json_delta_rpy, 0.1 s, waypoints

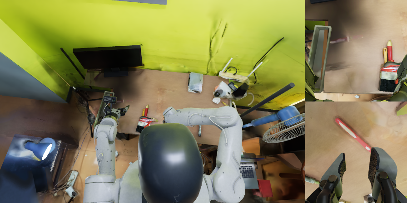R 368 -82 87, 5 2 -100, 79 61 6, 34. L 458 233 284, 81 -14 -57, -16 -99 2, 121. Camera 79 26 1359, 34 0 -94, -4 -100 -1

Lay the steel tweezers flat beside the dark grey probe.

{"right": {"position": {"x": 6.5, "y": 22.4, "z": -0.3}, "rotation": {"roll": 1.7, "pitch": 0.2, "yaw": -5.4}}, "left": {"position": {"x": 0.0, "y": -0.2, "z": 0.0}}}
